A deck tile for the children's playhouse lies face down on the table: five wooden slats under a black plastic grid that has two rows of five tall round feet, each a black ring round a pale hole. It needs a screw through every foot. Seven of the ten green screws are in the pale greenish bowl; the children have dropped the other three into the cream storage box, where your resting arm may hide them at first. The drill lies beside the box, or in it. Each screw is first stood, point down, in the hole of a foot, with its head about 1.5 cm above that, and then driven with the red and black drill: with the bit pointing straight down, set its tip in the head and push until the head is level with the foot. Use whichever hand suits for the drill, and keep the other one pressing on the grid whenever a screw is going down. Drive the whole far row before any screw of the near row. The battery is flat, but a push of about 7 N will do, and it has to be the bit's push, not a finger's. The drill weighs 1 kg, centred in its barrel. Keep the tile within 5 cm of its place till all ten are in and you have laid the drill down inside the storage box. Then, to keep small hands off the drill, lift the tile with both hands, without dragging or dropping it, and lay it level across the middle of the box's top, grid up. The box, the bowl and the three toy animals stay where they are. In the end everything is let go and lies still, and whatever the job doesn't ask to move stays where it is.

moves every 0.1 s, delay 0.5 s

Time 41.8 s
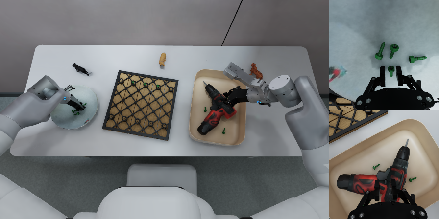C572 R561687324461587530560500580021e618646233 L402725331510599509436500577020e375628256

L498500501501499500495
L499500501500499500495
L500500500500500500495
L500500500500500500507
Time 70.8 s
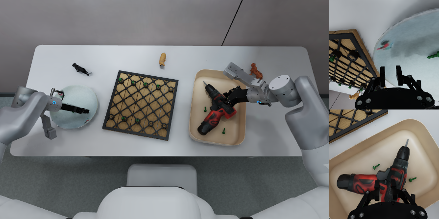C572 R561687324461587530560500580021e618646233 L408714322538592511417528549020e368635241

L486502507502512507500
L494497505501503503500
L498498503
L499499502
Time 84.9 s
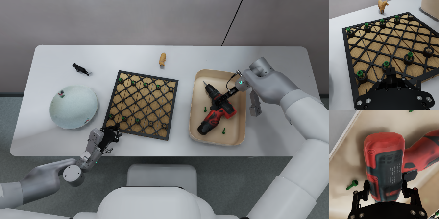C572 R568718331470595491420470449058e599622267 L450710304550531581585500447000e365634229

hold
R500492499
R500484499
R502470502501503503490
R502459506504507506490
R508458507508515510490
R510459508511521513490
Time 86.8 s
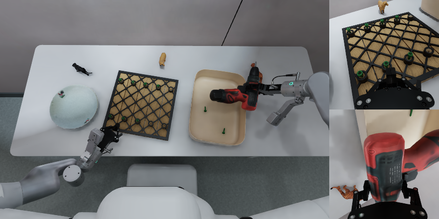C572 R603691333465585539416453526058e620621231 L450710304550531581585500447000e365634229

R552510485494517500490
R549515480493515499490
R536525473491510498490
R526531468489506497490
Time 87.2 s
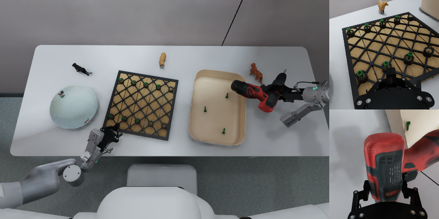C572 R624694329475588542428455552058e621622227 L450710304550531581585500447000e365634229

R512533480493502499490
R504531495498501500490
R499515504e499507506
R500502504e500506500
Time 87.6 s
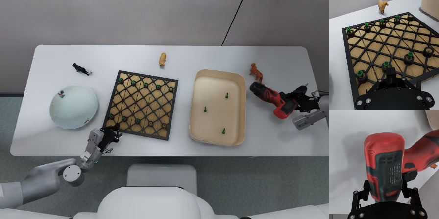C572 R644703318485593534439464571058e621623227 L450710304550531581585500447000e365634229

R499493507503500501490
R499493507
R499494506
R498494507
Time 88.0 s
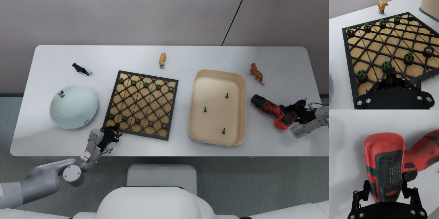C572 R647716310488596526440472575058e621625228 L450710304550531581585500447000e365634229

R499495506
R499496505
R500498503
hold
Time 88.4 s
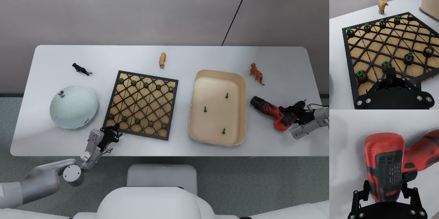C572 R647716311487596526440472575058e621626228 L450710304550531581585500447000e365634229

hold
hold
hold
R500503500
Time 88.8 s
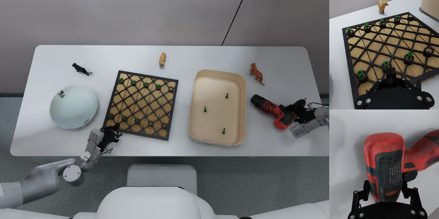C572 R647715312487595528440470575058e621626228 L450710304550531581585500447000e365634229

R500506500
R500508498
R501509498
R501510496
R502509494
R503507494
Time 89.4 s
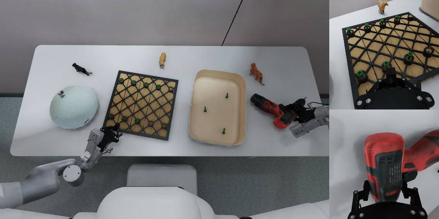C572 R646715313486595528440469574058e621626229 L450710304550531581585500447000e365634229

R502507494
R502508493
R502508492
R500500500500500500490
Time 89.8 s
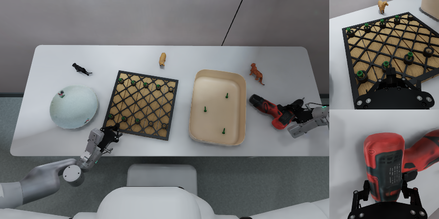C572 R646718312487595528440469574058e621626229 L450710304550531581585500447000e365634229

hold
hold
R501501498
R501501498
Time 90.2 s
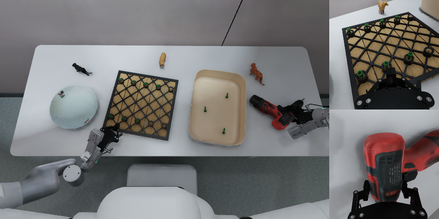C572 R646718312486594530441468574058e621626229 L450710304550531581585500447000e365634229

R501501499500500500514
R501501499500500500514
R501501499500500500512
R501503496
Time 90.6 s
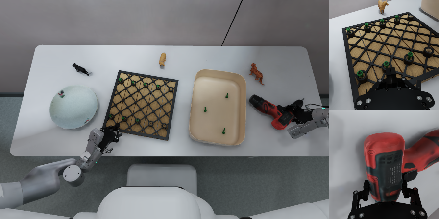C572 R646718312486594530440468574058e621626229 L450710304550531581585500447000e365634229

R501503496
R501503496
R500503497
R500502498
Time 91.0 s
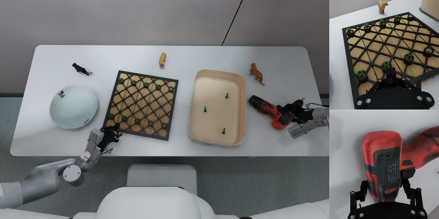C572 R646718313486594531441467573070e621626229 L450710304550531581585500447000e365634229

hold
hold
hold
R501492498
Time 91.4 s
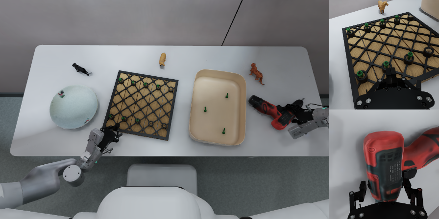C572 R646718312486594530440468574071e621626229 L450709304550531581585500447000e365634229

R502484495
R501474496
R499469497500499500500
R475474503495493497500
R452482510490487494500
R439486511492485494460
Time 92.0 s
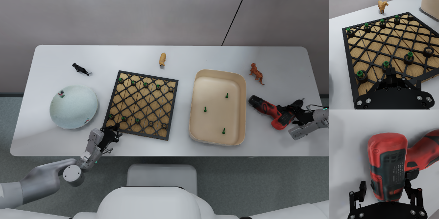C572 R647716310486595529440469574071e621626227 L450709304550531581585500447000e365634229

R440489506494486495460
R440491499495488497461
R440491497497489497480
R441492494498489497491
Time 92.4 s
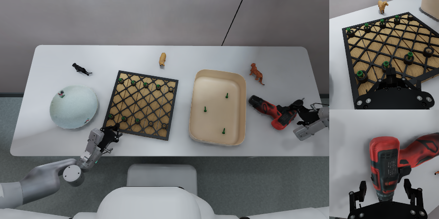C572 R639707309488598519433478571071e622625224 L450709304550531581585500447000e365634229

R441492492499489497500
R441492490499490497500
R441493488500491497500
R442498485501491496500
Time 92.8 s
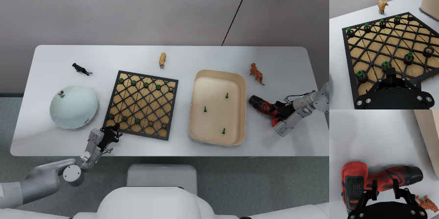C572 R612704310492599509420489559022e621622228 L450709304550531581585500447000e365634229

R444503482501490496500
R451516478500491496500
R458528474500492496500
R476540474499494497500
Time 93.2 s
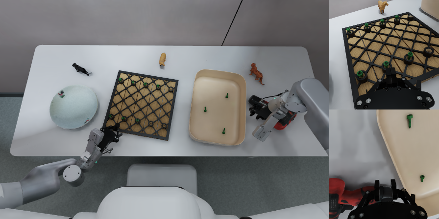C572 R591702306495600506414493550021e620621230 L450709304550531581585500447000e365634229

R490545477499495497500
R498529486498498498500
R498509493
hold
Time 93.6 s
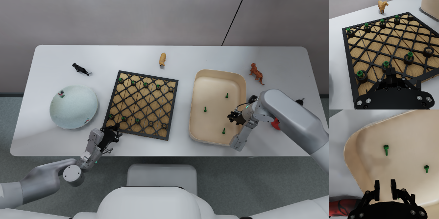C572 R570710298501600508408498538021e619620235 L450709304550531581585500447000e365634229

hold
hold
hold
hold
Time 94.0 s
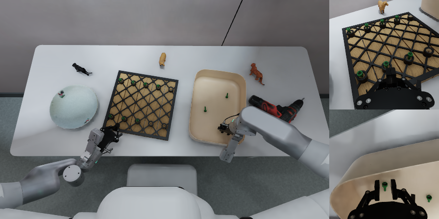C572 R568719293503600506407501536021e618621238 L450709304550531581585500447000e365634229

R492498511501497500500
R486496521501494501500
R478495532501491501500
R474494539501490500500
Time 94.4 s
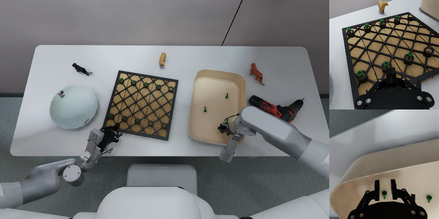C572 R569719293503600506407501536021e617621240 L450709304550531581585500447000e365634229

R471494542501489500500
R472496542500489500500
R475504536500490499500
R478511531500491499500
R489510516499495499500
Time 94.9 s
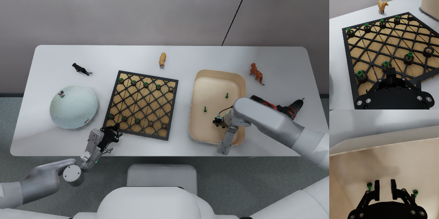C572 R559717307501600508402499522021e610618252 L450709304550531581585500447000e365634229

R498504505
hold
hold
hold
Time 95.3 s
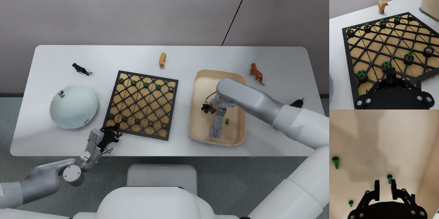C572 R550718320500600508400500509021e602617263 L450709304550531581585500447000e365634229

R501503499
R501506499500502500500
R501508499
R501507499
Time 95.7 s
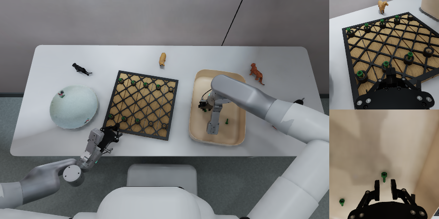C572 R549719322501600507400500508021e599618266 L450709304550531581585500447000e365634229

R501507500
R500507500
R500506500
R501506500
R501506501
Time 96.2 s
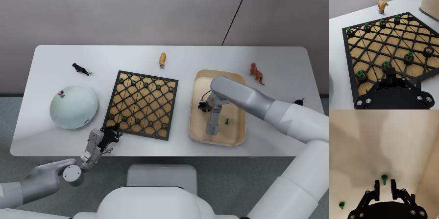C572 R550721321501600507400500509021e599619267 L450709304550531581585500447000e365634229

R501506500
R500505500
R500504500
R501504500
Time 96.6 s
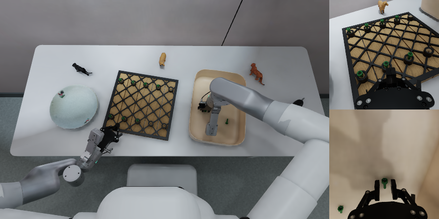C572 R549723321501600507400500509021e598620267 L450709304550531581585500447000e365634229

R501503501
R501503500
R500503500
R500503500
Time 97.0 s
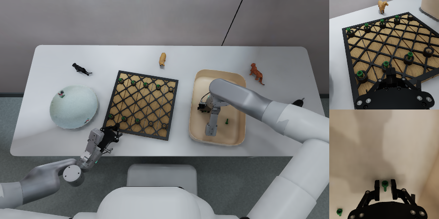C572 R549725321501600507400500509021e598621267 L450709304550531581585500447000e365634229

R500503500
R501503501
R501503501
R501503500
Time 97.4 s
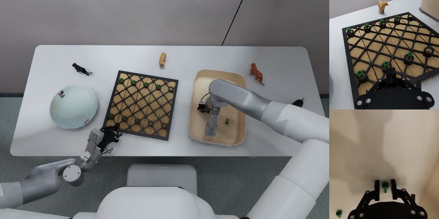C572 R550726321501600507400500509021e598621268 L450709304550531581585500447000e365634229

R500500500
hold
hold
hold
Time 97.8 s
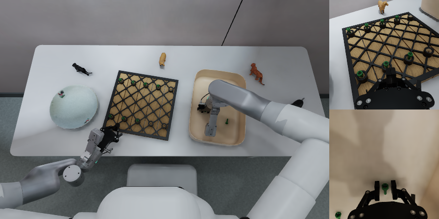C572 R549727322501600507400500509020e598622268 L450709304550531581585500447000e365634229

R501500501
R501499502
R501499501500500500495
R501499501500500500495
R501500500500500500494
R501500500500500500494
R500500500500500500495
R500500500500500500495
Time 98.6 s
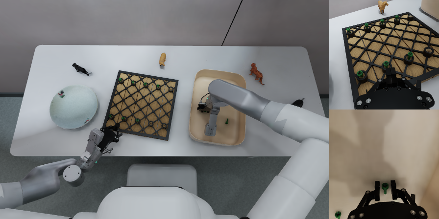C572 R549726322501600507400500510017e598622268 L450709304550531581585500447000e365634229

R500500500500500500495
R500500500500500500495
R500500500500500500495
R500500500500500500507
